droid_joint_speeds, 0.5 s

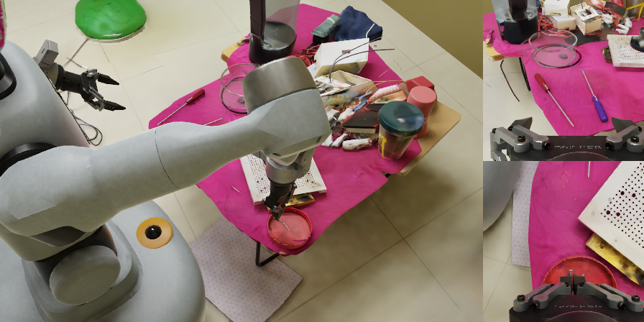R joints 48 66 -124 96 51 -18 -33, 448 -191 44, 0 0 -100, 96 28 0, 2. L joints 115 -80 -73 -136 -13 33 45, 300 327 139, 78 -22 -58, -28 -96 -1, 102. Camera 1 -663 1038, 37 52 -77, 82 -58 0

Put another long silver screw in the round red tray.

[-0.14, -0.04, 0.02, -0.09, -0.07, 0.01, 0.03, 1.00, 0.00, 0.00, 0.00, 0.00, 0.00, 0.00, 0.00, 0.00]
